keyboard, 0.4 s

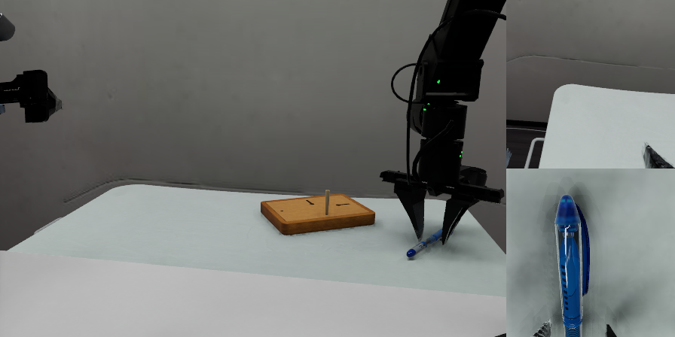R 269 260 638, 0 100 -2, 72 -1 -69, 35. L -306 67 612, 24 21 95, 97 -9 -22, 88. Camera 279, 0 24 97, 100 0 0

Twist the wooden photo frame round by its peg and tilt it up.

R> r36
